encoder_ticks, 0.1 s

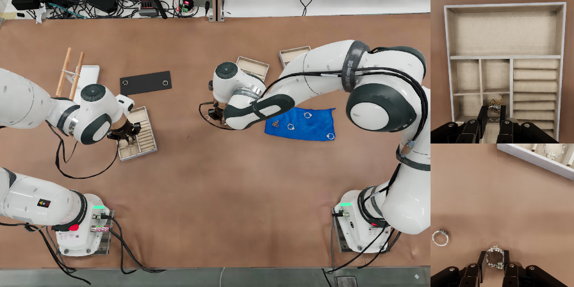R joints 38 37 15 -108 -15 144 62, 378 -21 18, -1 0 -100, 2 -100 0, 26. L joints -15 -2 -12 -168 4 166 -47, 294 376 41, 0 1 -100, 30 -95 -1, 21. Camera -113 14 1035, 35 1 -93, -1 -100 -1
2486,2472,2213,823,1872,3682,2751,26,1878,2028,1912,138,2091,3940,1510,21

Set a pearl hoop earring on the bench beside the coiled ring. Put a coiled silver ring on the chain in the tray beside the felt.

2487,2477,2213,828,1871,3681,2752,0,1878,2035,1912,144,2091,3941,1509,0
